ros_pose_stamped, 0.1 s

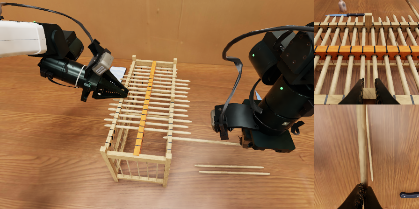R 229 -221 177, 7 -1 -100, 100 -3 7, 5. L 351 80 187, -4 -91 -42, -100 4 0, 12. Camera 23 -31 523, 66 3 -75, 7 -100 2
right_pose: {position: {x: 0.2292, y: -0.2214, z: 0.1766}, orientation: {x: 0.716, y: 0.698, z: 0.020, w: 0.028}}
right_gripper: {position: 0.0047}
left_pose: {position: {x: 0.3506, y: 0.0799, z: 0.1868}, orientation: {x: 0.584, y: -0.606, z: 0.374, w: 0.390}}
left_gripper: {position: 0.0120}

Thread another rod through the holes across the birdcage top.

right_pose: {position: {x: 0.2307, y: -0.2000, z: 0.1746}, orientation: {x: 0.720, y: 0.693, z: 0.017, w: 0.022}}
right_gripper: {position: 0.0000}
left_pose: {position: {x: 0.3517, y: 0.0796, z: 0.1807}, orientation: {x: 0.586, y: -0.605, z: 0.367, w: 0.394}}
left_gripper: {position: 0.0000}
